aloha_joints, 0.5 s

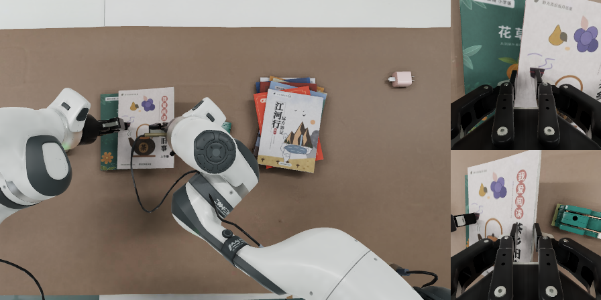R joints 33 36 10 -86 -3 150 42, 603 153 108, 30 38 -87, 7 -92 -37, 26. L joints -7 10 -4 -123 -31 144 8, 608 298 79, 20 -33 -92, 12 -93 36, 26. Camera 455 11 861, 11 0 -99, -1 -100 0
[-0.120, 0.173, -0.065, -2.147, -0.538, 2.509, 0.136, 0.30, 0.569, 0.630, 0.177, -1.501, -0.047, 2.622, 0.731, 0.30]

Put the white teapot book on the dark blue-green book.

[-0.063, 0.174, -0.063, -2.133, -0.637, 2.453, 0.291, 0.30, 0.720, 0.853, 0.113, -1.169, -0.102, 2.559, 0.861, 0.30]
